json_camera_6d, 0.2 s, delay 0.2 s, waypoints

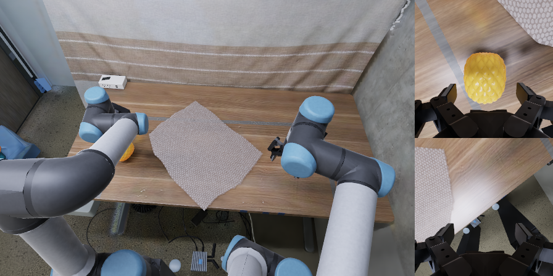R 257 96 835, -2 57 82, 73 57 -38, 85. L -391 13 1125, 1 57 82, 88 38 -27, 85. Camera 1046, 0 -57 -82
{"right": {"position": [0.257, 0.096, 0.835], "rotation": [0.687, -0.588, 0.426, 0.726, 0.572, -0.382], "gripper": 0.085}, "left": {"position": [-0.391, 0.013, 1.125], "rotation": [0.467, -0.728, 0.502, 0.884, 0.380, -0.271], "gripper": 0.085}}

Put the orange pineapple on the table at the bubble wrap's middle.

{"right": {"position": [0.257, 0.096, 0.835], "rotation": [0.687, -0.588, 0.426, 0.726, 0.572, -0.382], "gripper": 0.085}, "left": {"position": [-0.391, 0.019, 1.133], "rotation": [0.465, -0.726, 0.506, 0.886, 0.377, -0.272], "gripper": 0.085}}
